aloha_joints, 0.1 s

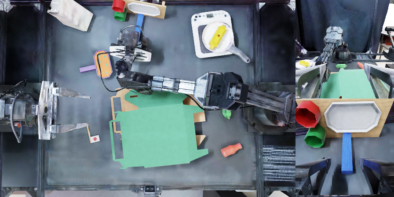R joints -10 55 -35 -61 78 110, 282 57 39, 85 -14 -51, -18 -98 -3, 50. L joints 0 -56 70 0 -15 -2, -5 174 285, -2 -100 0, -100 2 4, 62. Camera 2 4 852, 4 1 -100, 0 -100 -1
[-0.004, -0.969, 1.225, 0.008, -0.263, -0.041, 1.00, -0.178, 0.962, -0.605, -1.072, 1.368, 1.924, 0.81]

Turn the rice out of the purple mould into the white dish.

[-0.004, -0.969, 1.225, 0.008, -0.263, -0.041, 1.00, -0.181, 0.979, -0.609, -1.075, 1.376, 1.926, 0.80]
